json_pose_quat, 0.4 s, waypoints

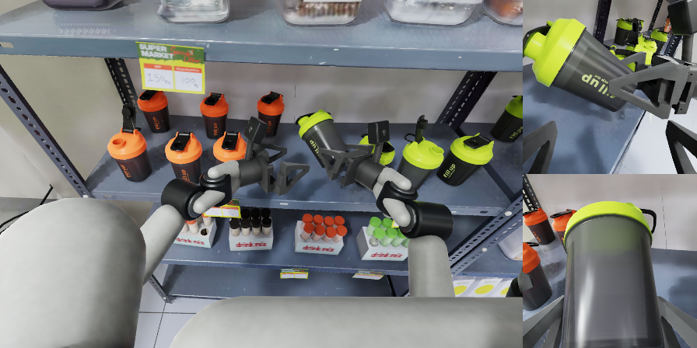R 532 -115 131, 83 54 -13, 51 -83 -21, 71. L 487 -14 140, 43 -90 -9, -87 -43 23, 89. Base. Camera 63 62 532, 70 -1 -72, 0 -100 1
{"right": {"position": [0.532, -0.115, 0.131], "rotation": [0.257, -0.738, -0.135, -0.610], "gripper": 0.071}, "left": {"position": [0.487, -0.014, 0.140], "rotation": [0.425, 0.665, -0.320, 0.524], "gripper": 0.089}, "base": [0.000, 0.000, 0.000]}

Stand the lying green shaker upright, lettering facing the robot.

{"right": {"position": [0.512, -0.113, 0.150], "rotation": [0.367, -0.671, -0.160, -0.624], "gripper": 0.061}, "left": {"position": [0.491, -0.024, 0.148], "rotation": [0.542, 0.643, -0.257, 0.477], "gripper": 0.090}}
